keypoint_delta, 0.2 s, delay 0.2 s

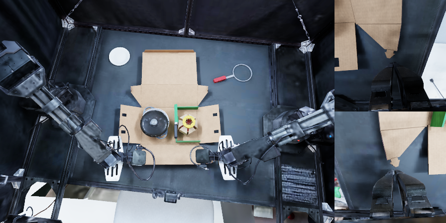R 221 843 59, 0 100 1, -1 -1 100, 0. L -180 836 52, 1 100 -2, 1 -3 -100, 0. Camera 897, 1 96 29, 100 -1 0

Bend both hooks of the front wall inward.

R477494499497500497498501497 L519505506501500506500499506
